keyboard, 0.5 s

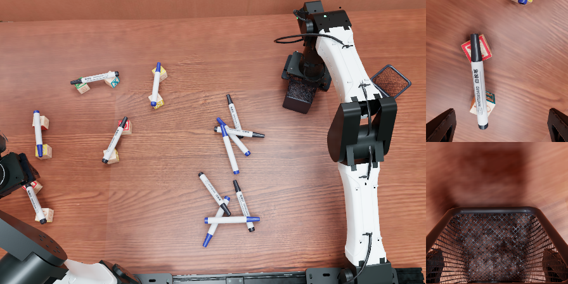R 217 853 479, 0 100 0, 94 0 -35, 74. L -452 764 192, 2 99 12, 88 -7 47, 67. Camera 896, -3 94 35, 100 3 0

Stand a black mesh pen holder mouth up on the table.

R> r29 w1 i5 x4 L> d4 f36 s7 k3 l2 x10
